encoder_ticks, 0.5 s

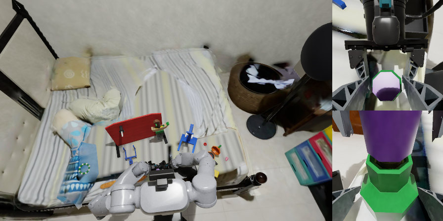R joints -43 -71 -34 -52 45 -33 27, 240 44 30, -20 81 -55, 97 24 0, 73. L joints 92 -48 -46 -110 5 39 -38, 241 46 110, 13 -49 -87, -97 -24 0, 42. Camera -106 -20 1524, 55 -4 -84, -10 -99 -2
1559,1244,1663,1457,2565,1676,2356,73,3100,1504,1524,799,2109,2487,1619,42

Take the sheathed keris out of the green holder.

1595,1301,1659,1393,2560,1674,2362,77,3109,1523,1511,771,2100,2498,1612,45
